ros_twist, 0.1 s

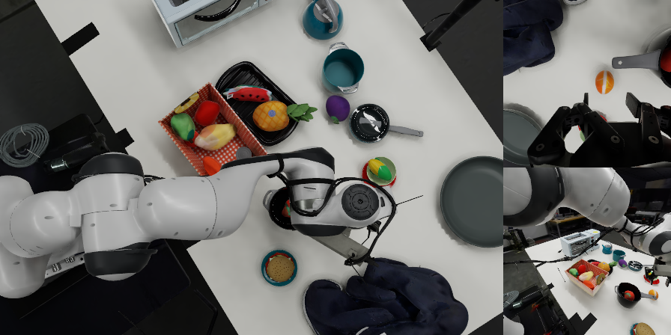R 655 -376 128, 8 -13 -99, -43 89 -15, 62. Camera 440 -251 1375, 6 9 -99, 84 -55 0

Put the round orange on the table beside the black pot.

twist: {linear: {x: 0.000, y: 0.000, z: 0.000}, angular: {x: 0.00, y: 0.00, z: 0.00}}
gripper: {position: 0.062}
